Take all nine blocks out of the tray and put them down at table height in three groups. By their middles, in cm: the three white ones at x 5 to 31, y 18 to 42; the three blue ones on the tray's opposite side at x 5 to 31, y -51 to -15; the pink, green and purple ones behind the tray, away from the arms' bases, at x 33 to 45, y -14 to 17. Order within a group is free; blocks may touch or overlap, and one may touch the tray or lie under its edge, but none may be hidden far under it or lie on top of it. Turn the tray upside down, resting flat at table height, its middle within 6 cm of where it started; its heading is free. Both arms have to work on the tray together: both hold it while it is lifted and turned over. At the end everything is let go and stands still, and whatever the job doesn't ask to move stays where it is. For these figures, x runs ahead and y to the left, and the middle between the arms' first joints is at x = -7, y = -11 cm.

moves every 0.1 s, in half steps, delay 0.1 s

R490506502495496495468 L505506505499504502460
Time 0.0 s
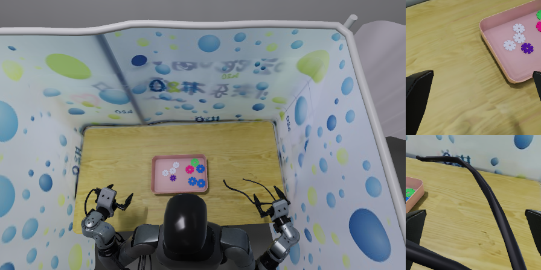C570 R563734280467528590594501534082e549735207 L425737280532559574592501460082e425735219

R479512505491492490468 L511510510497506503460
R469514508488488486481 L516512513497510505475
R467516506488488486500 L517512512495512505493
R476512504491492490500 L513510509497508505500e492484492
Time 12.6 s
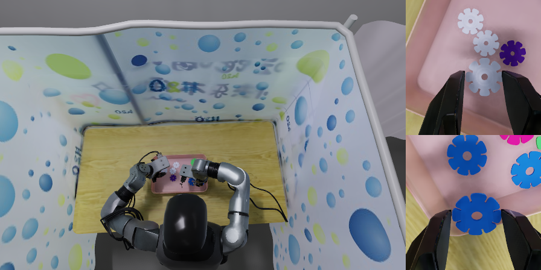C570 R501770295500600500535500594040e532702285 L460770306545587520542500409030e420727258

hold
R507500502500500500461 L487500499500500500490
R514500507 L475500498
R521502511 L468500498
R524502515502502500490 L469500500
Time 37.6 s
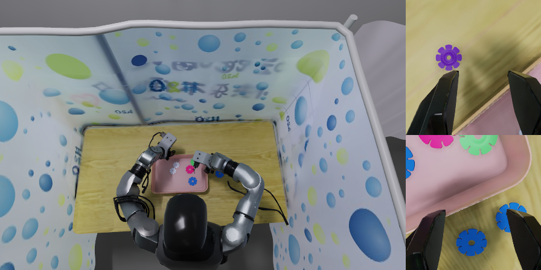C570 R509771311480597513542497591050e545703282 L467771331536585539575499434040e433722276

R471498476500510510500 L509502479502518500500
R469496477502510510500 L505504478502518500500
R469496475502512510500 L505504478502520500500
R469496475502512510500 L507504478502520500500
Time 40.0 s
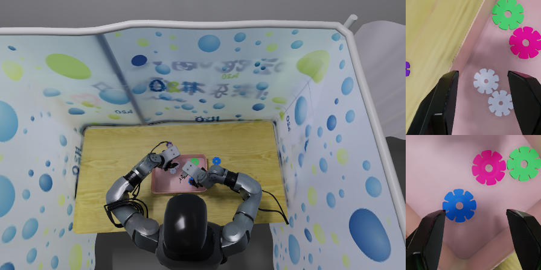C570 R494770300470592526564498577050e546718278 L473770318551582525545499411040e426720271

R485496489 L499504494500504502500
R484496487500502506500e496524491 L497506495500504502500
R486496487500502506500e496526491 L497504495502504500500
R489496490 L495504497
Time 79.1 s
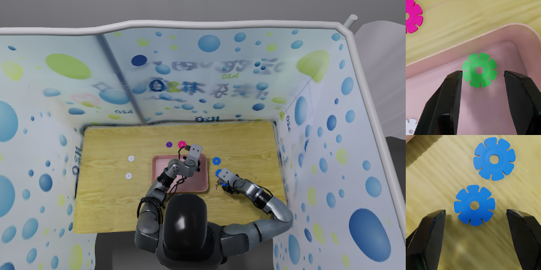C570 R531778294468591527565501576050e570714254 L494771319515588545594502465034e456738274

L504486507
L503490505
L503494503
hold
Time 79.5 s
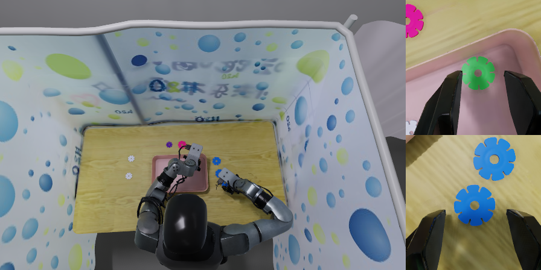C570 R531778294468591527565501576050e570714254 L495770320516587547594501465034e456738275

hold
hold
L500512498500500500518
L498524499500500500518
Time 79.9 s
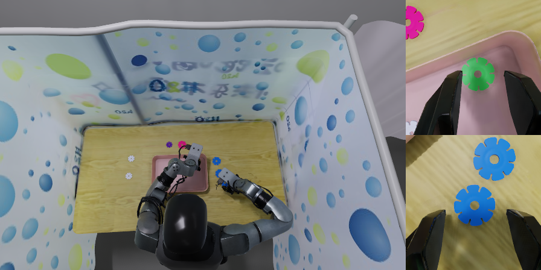C570 R531778294468591527565501576050e570714254 L495770320517587546594500465042e456738274

L496534499500500500510
L494538500
L490540500
L489540499
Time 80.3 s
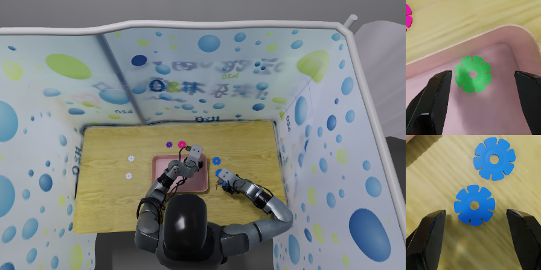C570 R531778294468591527565501576050e570714254 L496775319519587546594498465052e455739273

L489540499
L489536499
L490532500
L492528500
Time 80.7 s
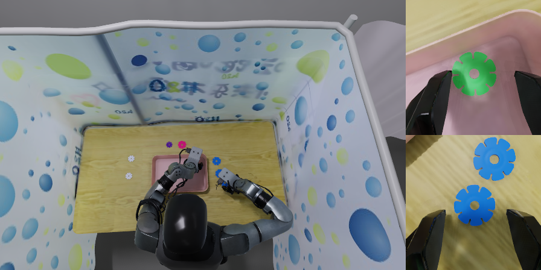C570 R531778294468591527565501576050e570714254 L496780319519587546594498465052e454740272

L489528497
L486526493
L486518495
L488518493
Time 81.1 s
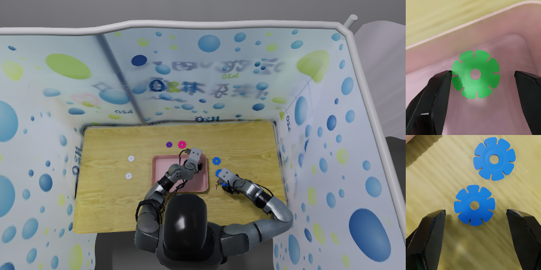C570 R531778294468591527565501576050e570714254 L496782319519586547594498465052e454741271

L488518493498500507481
L488518493498500507481
L491516490495502505490
L491518488495502505500
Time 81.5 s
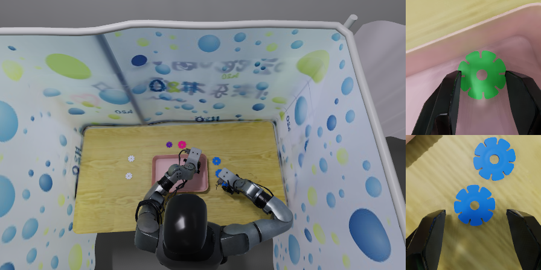C570 R531778294468591527565501576050e570714254 L495782320518586548594499466035e454741271

L493516487
L493514489
L497502495
L500492500
L500484502
L499476502
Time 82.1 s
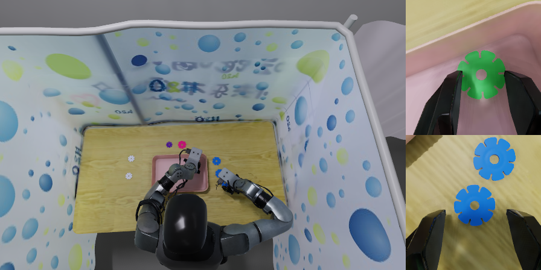C570 R531778294468591527565501576050e570714254 L495782320516587547593502465034e454741272

L501466504
L506456507
L509448510505498495500
L509448510505498495500
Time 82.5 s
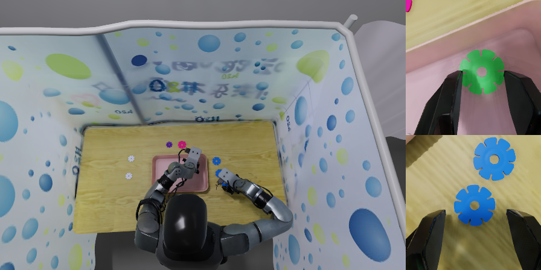C570 R531778294468591527565501576050e570714254 L493779319514588545594503465034e455740273

L509448510505500495500
L509448510505500495500
L508452508505500495500
L510466508502500493500
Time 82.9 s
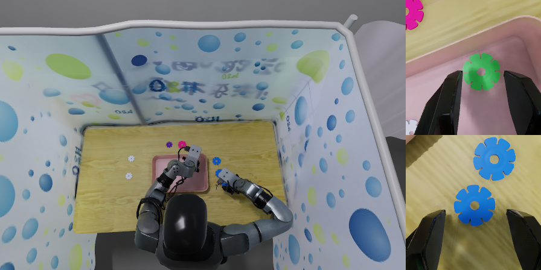C570 R531778294468591527565501576050e570714254 L493773319514588545594503465034e455739274

L510476508503500495500
L508482508503498495500
L506484509503498495500
L506484509505498495500
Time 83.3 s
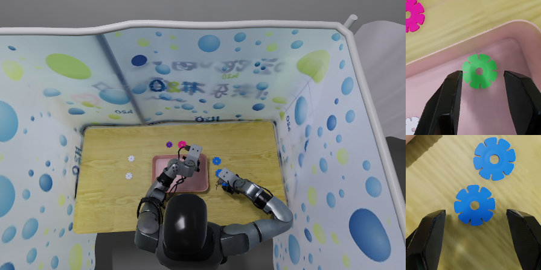C570 R531778294468591527565501576050e570714254 L494772319515588545594502465034e456738274

L506484509505500495500
L506486507
L503490503
L502496501
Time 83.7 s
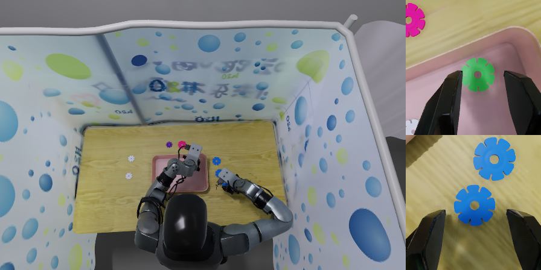C570 R531778294468591527565501576050e570714254 L495770320517587546594501465034e456738274

hold
hold
hold
L498498500500510502518
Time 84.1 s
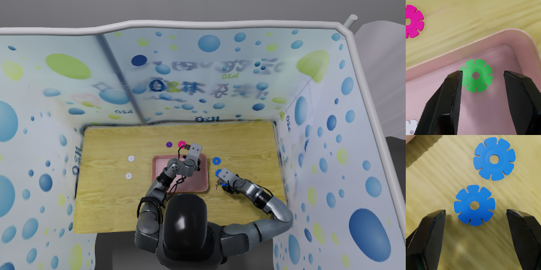C570 R531778294468591527565501576050e570714254 L495770320517587546594500465034e455738275

L498498499500520502518
L497500497500516502510
L497504495499508502500
L500504498
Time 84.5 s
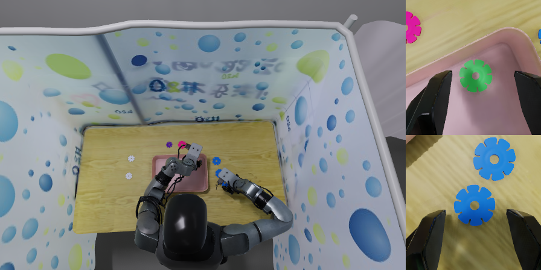C570 R531778294468591527565501576050e570714254 L495769320521587545591500458051e454737275

L498504499
L498504499
L498504499
L498504499
hold
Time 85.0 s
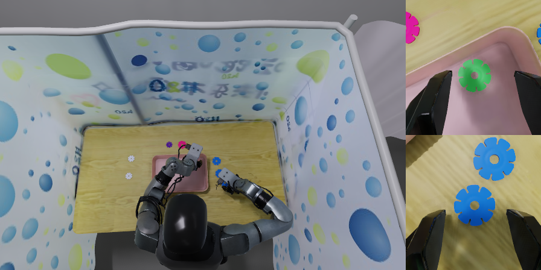C570 R531778294468591527565501576050e570714254 L495769320521587545590500457051e454737275

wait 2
L496512499
L493524498
L491530498
L492530500
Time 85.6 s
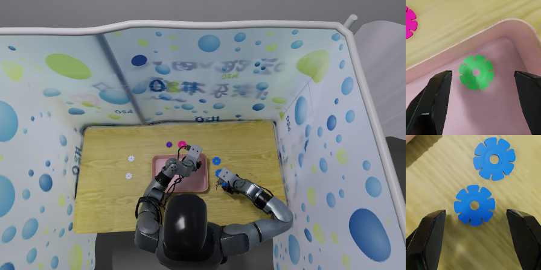C570 R531778294468591527565501576050e570714254 L494773319521588544590500457051e453738274

L494526501
L496526501
L500528502
L499532502
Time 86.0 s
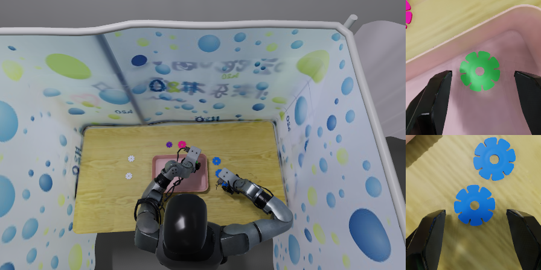C570 R531778294468591527565501576050e570714254 L493778319521587544590500457051e452739273

L499530502
L499524502
L499520502
L495520497
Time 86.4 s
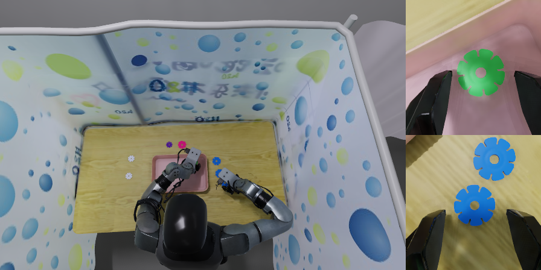C570 R531778294468591527565501576050e570714254 L493782319521587544590500457051e452740272

L492522492
L492518492
L491518490
L491518490497500503482
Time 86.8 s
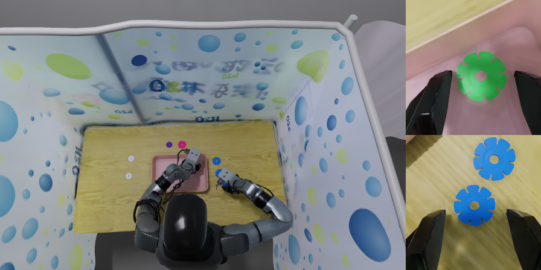C570 R531778294468591527565501576050e570714254 L494783319522586547590500457051e451740271

L491516490495500503482
L491516488495500503490
L491516488495500503494
L491514488495500503494
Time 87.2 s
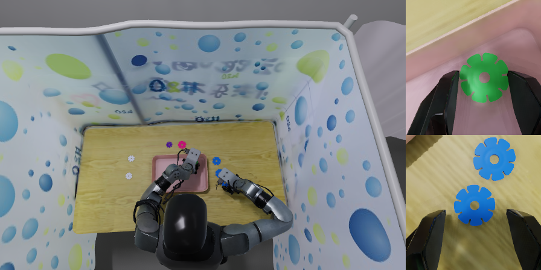C570 R531778294468591527565501576050e570714254 L494783320522585547591500458040e451740272

L491516488495500503494
L494506493495500503504
L497494497495500503500
L500484500495500503500
L502474501
L507466502
L509458504
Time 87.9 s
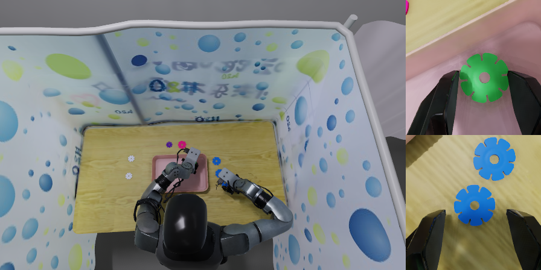C570 R531778294468591527565501576050e570714254 L492781319518588544591503458040e452739273

L512454505
L512452505
L511454503
L511454501
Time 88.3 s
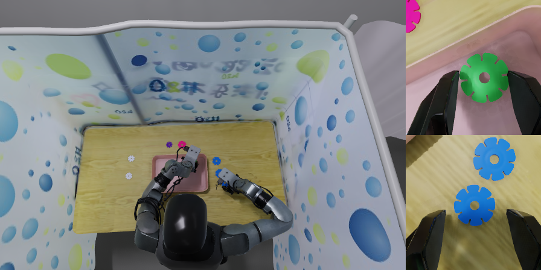C570 R531778294468591527565501576050e570714254 L492775320518588544591503458040e452738274

L511458501
L511470501
L509482504
L509486504
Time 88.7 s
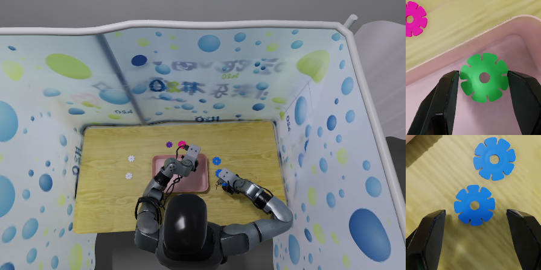C570 R531778294468591527565501576050e570714254 L492771319518588544591502458040e453737275

L509488504
L509488504
L511488503
L509490502
L504494501
L502496501
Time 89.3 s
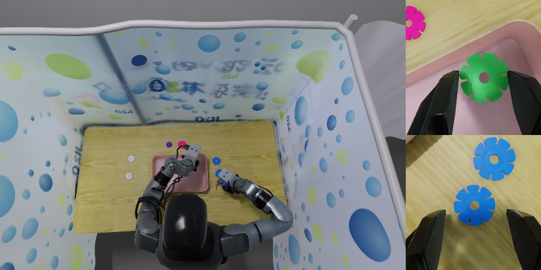C570 R531778294468591527565501576050e570714254 L493770320520587545590501457040e453737275

hold
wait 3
L489500507500500500490
L478500512
L469502516
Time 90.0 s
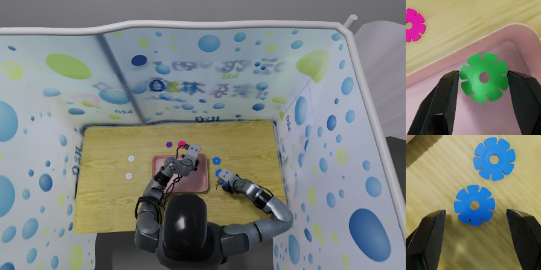C570 R531778294468591527565501576050e570714254 L493769320522587545590499457040e452737275

L465504517
L463504517501498504490
L463504517
L463504517500496502490
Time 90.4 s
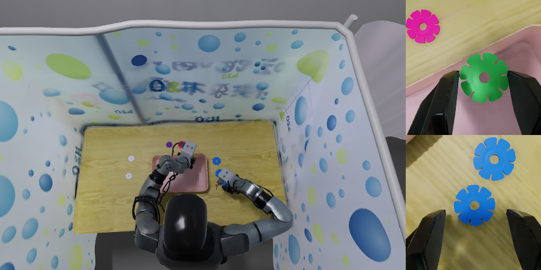C570 R531778294468591527565501576050e570714254 L487770323522587544590499457040e449735276

L465502517
L463502517e473480507
L464502519e473478507
L465506517499496504490
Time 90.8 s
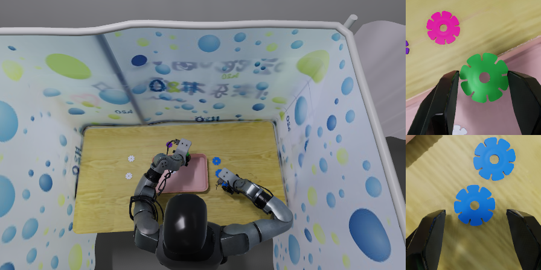C570 R531778294468591527565501576050e570714254 L481769326520587546591500459040e445733277

L470508514
L461506518
L459504518
L459504518
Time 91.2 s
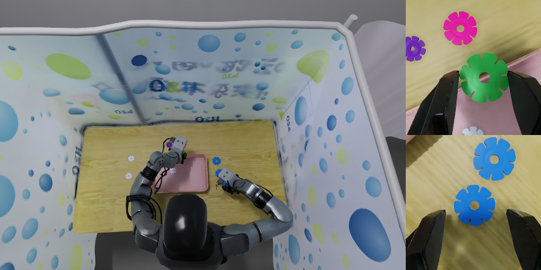C570 R531778294468591527565501576050e570714254 L477770328521587544591499459040e442730277

L461504518501496504490
L459506518
L461506518
L457506519
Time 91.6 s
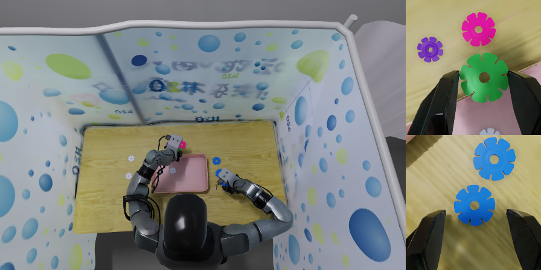C570 R531778294468591527565501576050e570714254 L472770331521587545592499460040e440728278

L459506518501496504490
L457506519501496504490
L457506519
L455504519501496504490
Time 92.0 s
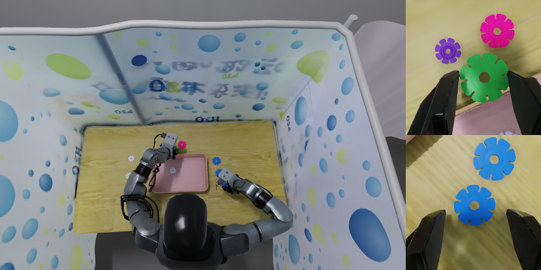C570 R531778294468591527565501576050e570714254 L467771334521587545592499461040e438726278

L459504518501496504490
L459510516501494504490
L459514516501496504490
L457516517501496504490
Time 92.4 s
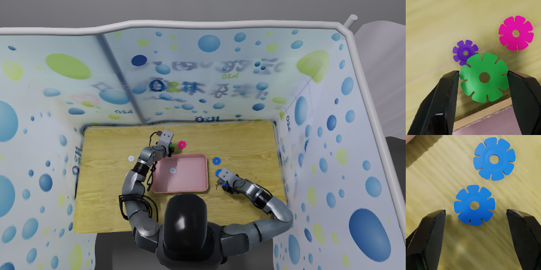C570 R531778294468591527565501576050e570714254 L463772336521587545592498462040e437724278

L455514519501496506490
L455516517501496506490
L455516517501496506490
L455516517501496506490
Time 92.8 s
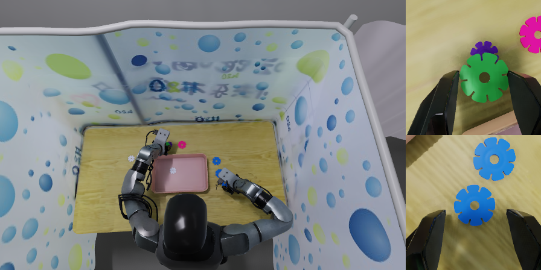C570 R531778294468591527565501576050e570714254 L458775339520587545593498463040e438723279

L455514517501496506490
L460516514
L462518514
L462518512499496504490
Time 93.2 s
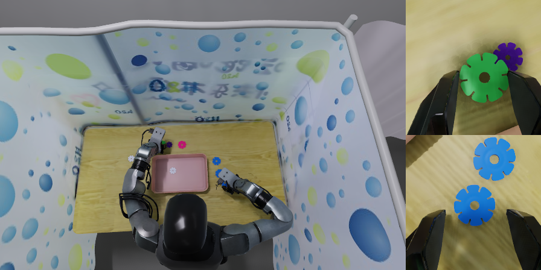C570 R531778294468591527565501576050e570714254 L453777341520587546593498464040e439722280

L464516511500496506490
L465514509500496506490
L470514505500498506490
L474516502
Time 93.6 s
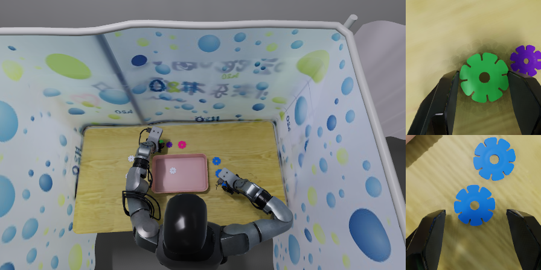C570 R531778294468591527565501576050e570714254 L450780343519587546594498465040e442722282

L478512501
L482510500500500506504
L484510500
L485510500
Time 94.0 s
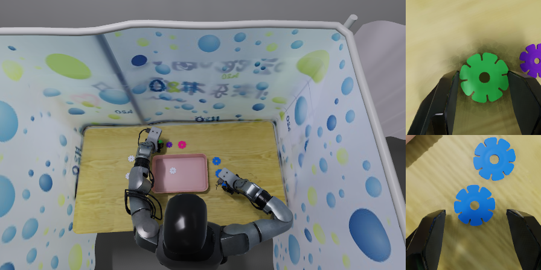C570 R531778294468591527565501576050e570714254 L450782343519587546594498465040e445722282

L484508500
L484506500500500506514
L484504500500500506511
L484502500500500506506
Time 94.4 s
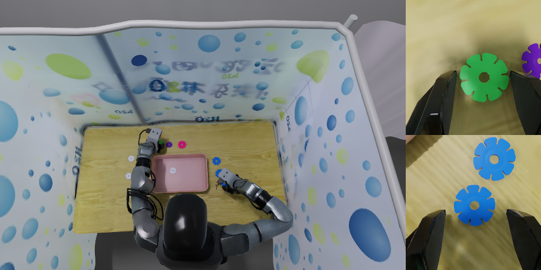C570 R531778294468591527565501576050e570714254 L450783344519587546594498465050e446722283

L483500498
L485500498
L487500497
L484492496
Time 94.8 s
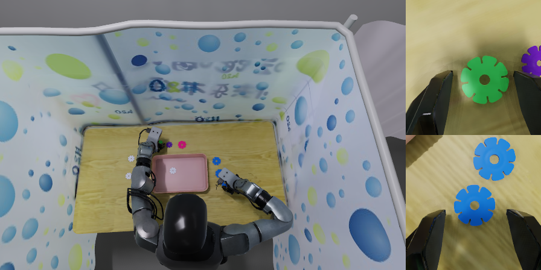C570 R531778294468591527565501576050e570714254 L449783344519587546594499465050e446722283

L487480497
L498470499
L508472498
L508482498
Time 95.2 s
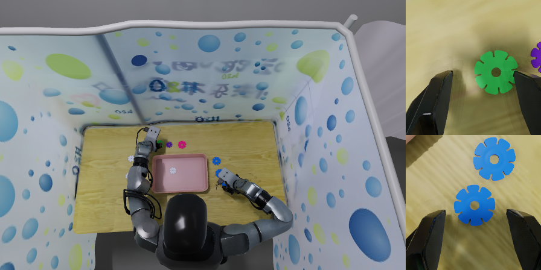C570 R531778294468591527565501576050e570714254 L447779344515588546594503465050e443721282

L506490499
L504496501
hold
hold
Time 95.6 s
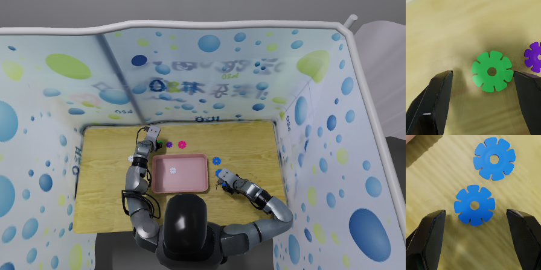C570 R531778294468591527565501576050e570714254 L447778343515588545594502465050e442720282

L504496501
L504496501
L504498501
hold
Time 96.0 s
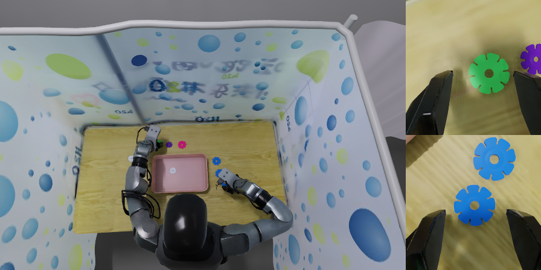C570 R531778294468591527565501576050e570714254 L448777344517587546593501464050e442720282

L496502499
hold
hold
L506494490500502500492
L512488483500506500492
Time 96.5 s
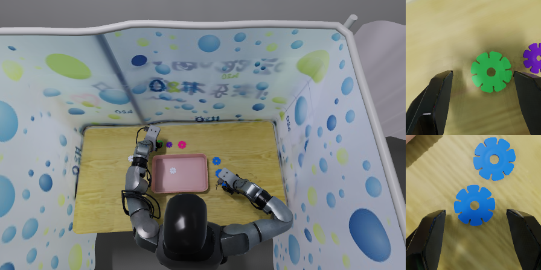C570 R531778294468591527565501576050e570714254 L447778343516587546594501465047e440721281

L521484476500508498500
L525482475501510498500
L523482476501508498500
L525480475501508498500
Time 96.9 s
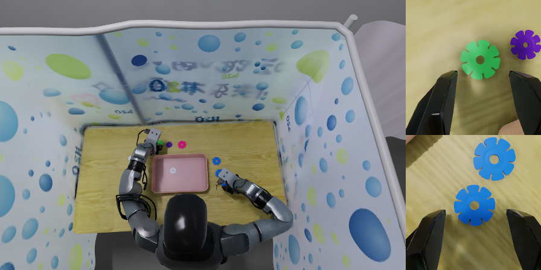C570 R531778294468591527565501576050e570714254 L449775338518588545592501461043e435721278

L523478476501508498500
L521480476500508498500
L521484476500508498500
L520488474500508498500
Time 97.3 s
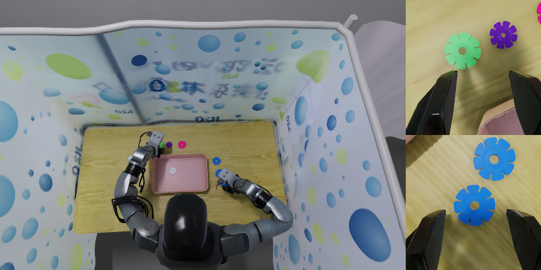C570 R531778294468591527565501576050e570714254 L453773334520588544590501457043e431722275

L518490473502508500500
L520488474502508500500
L520486474501508498500
L514488482501506498500
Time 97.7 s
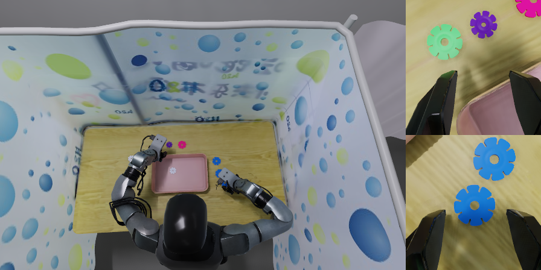C570 R531778294468591527565501576050e570714254 L456772329522588543588501452043e429723273

L514492480501506498500
L515494478502506500500
L516494473500508500500
L518494473501508498500
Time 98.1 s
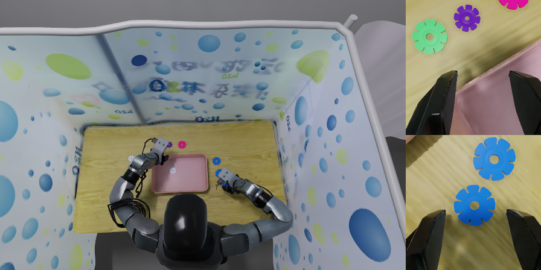C570 R531778294468591527565501576050e570714254 L459771325524588542586501448043e427723271

L517494471501508498500
L518494473501508498500
L518492475502508500500
L515494476500506500500
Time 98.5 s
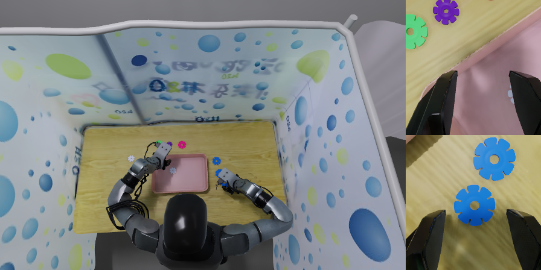C570 R531778294468591527565501576050e570714254 L462771320527587541583500444043e426724269

L510496483
L509496485500504500500
L508498484500504500500
L510498481500506498500
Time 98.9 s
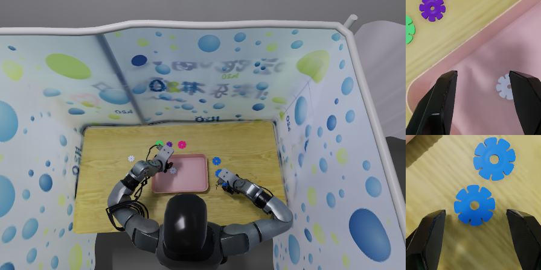C570 R531778294468591527565501576050e570714254 L464770317528587540581501441043e425725268

L506496484
L507496486502504500500
L507496488
L505498488
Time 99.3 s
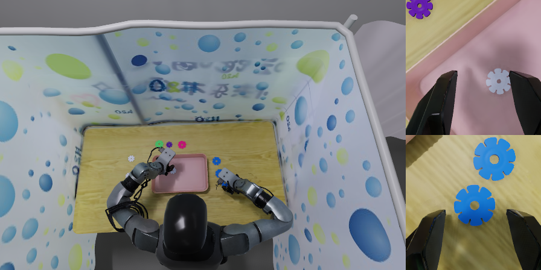C570 R531778294468591527565501576050e570714254 L466770314529587539579501439043e425725267

L503498489500502500500
L505498488
L504498491500502498500
L504498491
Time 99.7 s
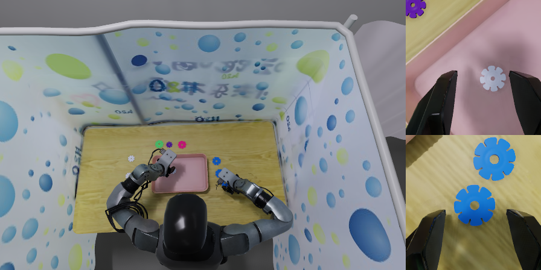C570 R531778294468591527565501576050e570714254 L467770313530587539578501438043e425726267

L502498493500502498500
L502498493
L502500493
L502500491500502500500
